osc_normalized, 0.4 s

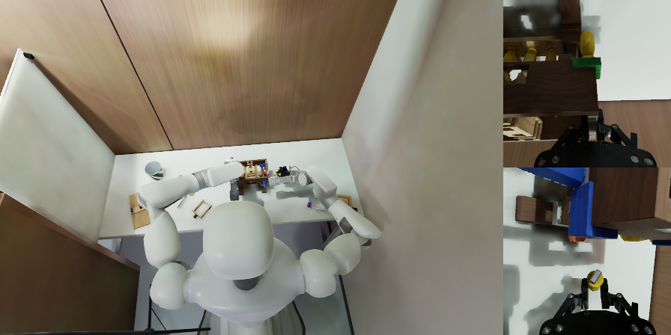R 569 -197 54, 53 44 -73, 78 10 62, 15. L 561 38 140, 51 1 -86, 1 100 2, 9. Camera -136 -29 1298, 52 -2 -85, -7 -100 -3

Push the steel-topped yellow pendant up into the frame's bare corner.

[-0.114, 0.030, 0.001, 0.287, 0.163, -0.329, 1.00, 0.000, 0.000, 0.000, 0.000, 0.000, 0.000, 1.00]
